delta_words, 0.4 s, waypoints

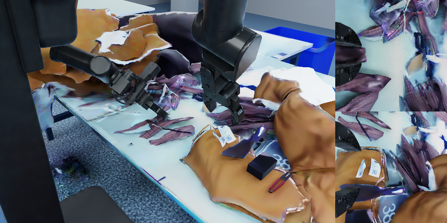R 167 459 758, 20 87 45, 72 18 -67, 72. L -23 624 1043, 54 75 39, 59 -1 -81, 32. Camera 657, 0 51 86, 100 0 0

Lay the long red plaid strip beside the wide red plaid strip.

R away 1 tipaway 0 open 1 L right 4 down 10 tipaway 0 open 19
